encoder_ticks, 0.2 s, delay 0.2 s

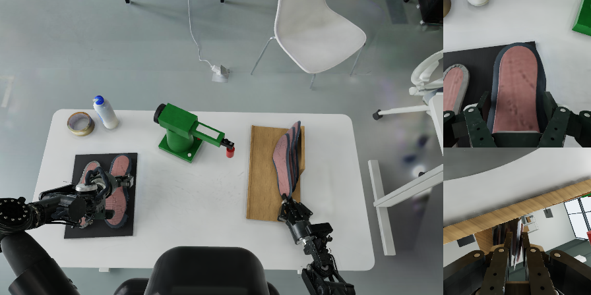R joints -10 -21 61 73 -123 -21 12, 378 -276 37, 92 27 -29, -17 93 34, 14. L joints -80 44 35 -88 -130 -1 -21, 430 319 70, 53 -1 -85, -6 -100 -2, 71. Camera 67 -31 1179, 40 -1 -92, 2 -100 2
1934,1804,2740,2879,653,1804,2183,14,1133,2543,2450,1043,573,2033,1805,71

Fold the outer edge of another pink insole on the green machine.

1933,1805,2740,2891,652,1809,2171,0,1128,2555,2446,1036,577,2043,1805,87
